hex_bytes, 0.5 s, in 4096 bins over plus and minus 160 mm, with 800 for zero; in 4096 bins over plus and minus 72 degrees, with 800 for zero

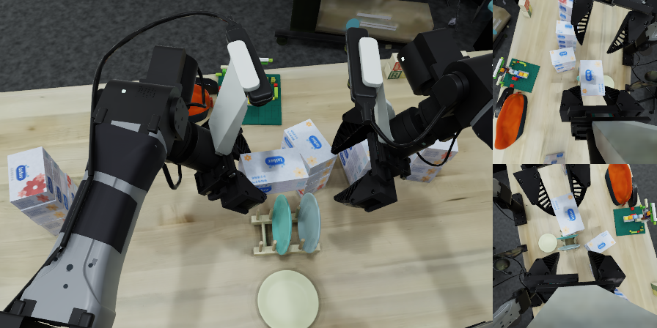R 145 550 297, -60 80 -2, 6 7 100, 83. L 15 543 286, 64 76 10, 25 -9 -96, 59. Camera 768, 0 87 49, 100 0 0

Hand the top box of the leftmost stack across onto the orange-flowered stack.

80F80D8128248107CD1AD81480181F7D57FF8268BA
